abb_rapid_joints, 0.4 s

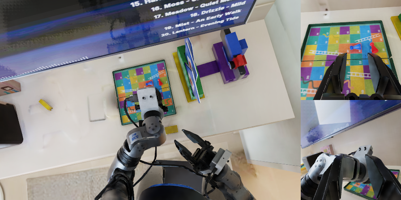R joints 10 -31 35 -37 33 -21 14, 186 -5 164, 61 70 37, 79 -55 -27, 30. L joints -32 16 -18 -24 -66 53 81, 331 93 41, 81 15 -57, 18 -98 0, 31. Camera 156 -6 850, 18 12 -98, 3 -99 -12
T_ROB_R: MoveAbsJ [9.9,-30.7,35.3,-37.3,32.8,-20.9,14.1], vmax, fine, tool0;
T_ROB_R: g_MoveTo 30.5;
T_ROB_L: MoveAbsJ [-32.5,16.2,-18.0,-23.9,-65.9,53.4,81.2], vmax, fine, tool0;
T_ROB_L: g_MoveTo 31.0;

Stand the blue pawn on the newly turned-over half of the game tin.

T_ROB_R: g_MoveTo 31.2;
T_ROB_L: MoveAbsJ [-33.0,41.3,-12.1,-23.8,-68.2,62.2,35.7], vmax, fine, tool0;
T_ROB_L: g_MoveTo 31.6;
